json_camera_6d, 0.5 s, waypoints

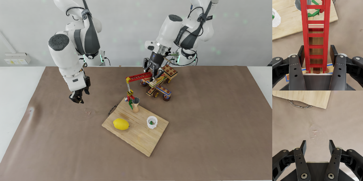R -265 35 812, -1 59 81, -34 76 -56, 56. L 71 -75 919, -32 75 58, -64 -62 46, 50. Camera 897, 1 -59 -81
{"right": {"position": [-0.265, 0.035, 0.812], "rotation": [0.942, 0.274, -0.193, -0.336, 0.761, -0.556], "gripper": 0.056}, "left": {"position": [0.071, -0.075, 0.919], "rotation": [-0.699, 0.225, -0.679, -0.642, -0.616, 0.456], "gripper": 0.050}}

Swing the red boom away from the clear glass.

{"right": {"position": [-0.266, 0.035, 0.812], "rotation": [0.942, 0.274, -0.195, -0.336, 0.761, -0.555], "gripper": 0.056}, "left": {"position": [0.066, -0.071, 0.916], "rotation": [-0.699, 0.226, -0.679, -0.640, -0.620, 0.453], "gripper": 0.000}}
